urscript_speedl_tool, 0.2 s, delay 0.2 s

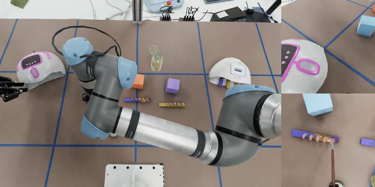R -151 638 188, 3 98 -18, 99 0 16, 5. L -537 666 274, 47 80 38, 64 0 -77, 35. Camera 796, 2 94 35, 100 -2 0

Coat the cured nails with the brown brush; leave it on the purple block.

speedl(in_tool([-0.038, -0.021, -0.007, 0.00, 0.00, 0.00]), a=5) # right
rq_move(254) # right
speedl(in_tool([0.000, 0.000, 0.000, 0.00, 0.00, 0.00]), a=5) # left
rq_move(155) # left
